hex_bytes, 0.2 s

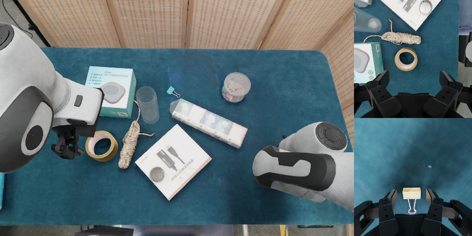R 349 807 153, 0 100 1, -87 1 -49, 50. L -218 540 169, 0 100 -3, -10 -3 -99, 85. Camera 835, 2 93 36, 100 -2 0

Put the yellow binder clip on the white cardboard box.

7FD8058018008008006AC800800800800800800003
